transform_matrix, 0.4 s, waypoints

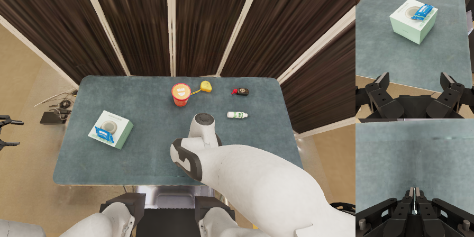R 322 -123 42, -28 2 -96, 3 100 1, 2. L 358 665 217, 15 -63 -76, -97 -23 0, 85. Camera 228 -37 833, 35 1 -94, 4 -100 1
right matrix: -0.960 0.027 -0.278 0.322 0.023 1.000 0.019 -0.123 0.278 0.012 -0.960 0.042; gripper: 0.002
left matrix: 0.176 -0.973 0.150 0.358 -0.740 -0.231 -0.631 0.665 0.649 0.000 -0.761 0.217; gripper: 0.085

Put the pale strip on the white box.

right matrix: -0.965 0.027 -0.261 0.319 0.025 1.000 0.009 -0.128 0.261 0.002 -0.965 0.100; gripper: 0.000
left matrix: 0.175 -0.973 0.150 0.358 -0.740 -0.231 -0.631 0.665 0.649 -0.001 -0.761 0.217
